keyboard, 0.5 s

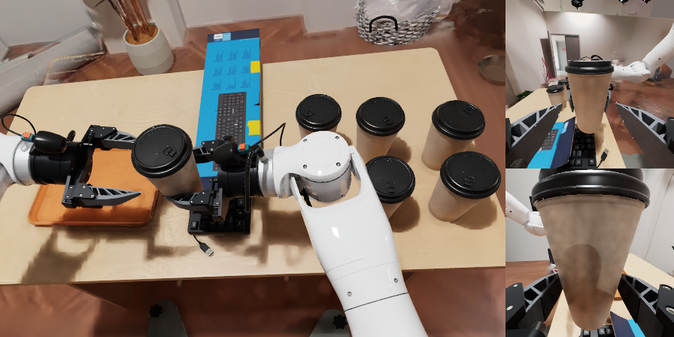R -196 506 299, -99 14 8, 8 0 100, 69. L -245 467 304, 99 14 -6, -6 0 -100, 83. Camera 703, -11 84 52, 99 13 0

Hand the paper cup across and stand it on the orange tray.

R> x6 L> d54 f7 s3
